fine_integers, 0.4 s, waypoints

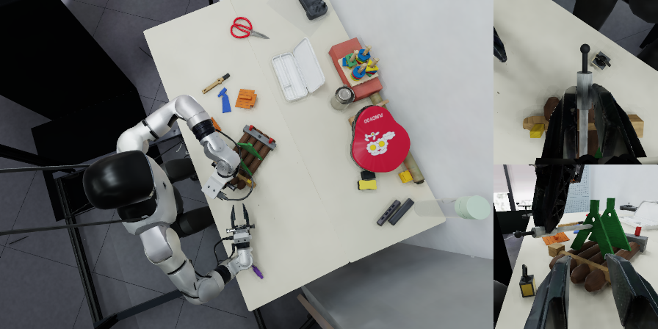R 225 -124 99, 25 96 9, 97 -25 0, 29. L 197 -34 113, -33 -22 -92, -54 84 0, 12. Camera 240 -160 1040, 7 17 -98, 93 -37 0
22480,-12378,9884,-13166,-10187,-14373,2889,19711,-3444,11299,7741,-26399,1635,1212

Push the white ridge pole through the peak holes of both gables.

22481,-12376,9884,-13160,-10195,-14377,2948,20214,-3226,11113,7993,-26457,1660,0
